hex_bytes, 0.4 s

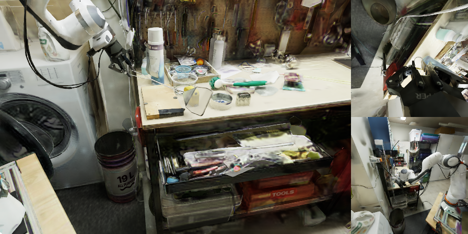R -210 349 931, 46 88 13, 62 -42 66, 28. Camera 416, 0 54 84, 100 1 0

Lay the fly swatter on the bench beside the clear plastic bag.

80F7F981C80D8047FBFEE
